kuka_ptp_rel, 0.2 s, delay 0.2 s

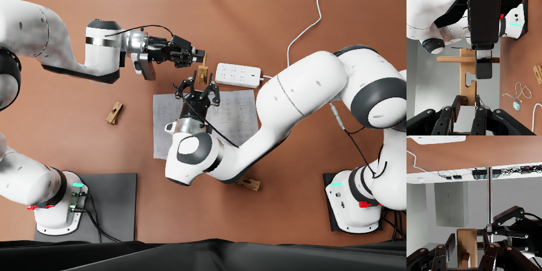R joints 43 38 51 -109 -102 65 -44, 314 17 300, 98 -21 -6, 21 98 0, 48. L joints -27 11 -5 -132 -107 100 -127, 370 24 322, -20 -98 2, -3 -2 -100, 27. Camera -165 29 1102, 33 -1 -94, -1 -100 1

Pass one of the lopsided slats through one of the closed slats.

R: PTP_REL {A1 0.03, A2 -0.15, A3 -0.08, A4 0.11, A5 0.33, A6 0.10, A7 -0.02}
L: PTP_REL {A1 -0.11, A2 0.04, A3 0.13, A4 0.06, A5 -0.01, A6 0.07, A7 -0.09}
L: GRIP(0.3)
